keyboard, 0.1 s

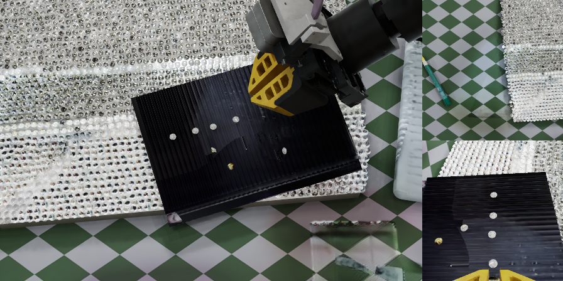R 40 643 312, -80 53 -27, -30 4 95, 5. L -273 399 260, -2 89 46, 100 1 2, 94. Camera 718, -1 93 38, 100 1 0

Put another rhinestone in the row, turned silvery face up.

R> f3 x4
